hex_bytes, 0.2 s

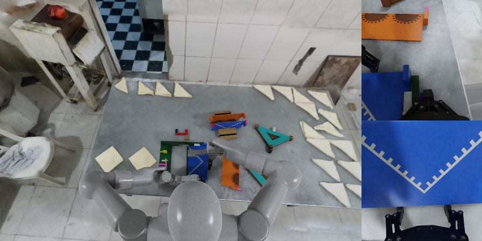R 180 1215 368, -3 100 0, 4 1 100, 70. L 108 1204 222, 81 59 -3, -4 0 -100, 0. Camera 1227, 0 87 49, 100 0 0

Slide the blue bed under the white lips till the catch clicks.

83D804801800800800002800800800800800800FFF
